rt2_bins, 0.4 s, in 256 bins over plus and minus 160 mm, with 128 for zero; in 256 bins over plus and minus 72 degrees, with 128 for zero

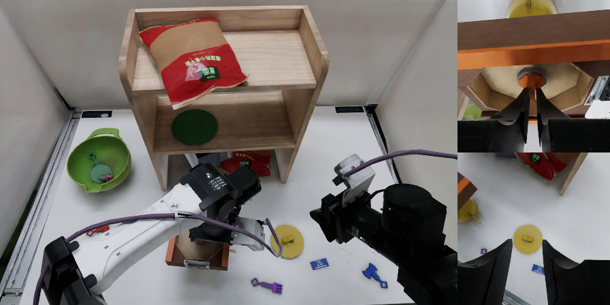R 236 -192 281, 74 45 -51, 52 -85 0, 35. L 224 63 161, 0 0 -100, -99 16 0, 8. Camera 0 11 831, 56 -2 -83, -1 -100 2

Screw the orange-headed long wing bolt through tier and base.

0 128 128 128 128 128 128 152 128 128 128 128 128 128 255
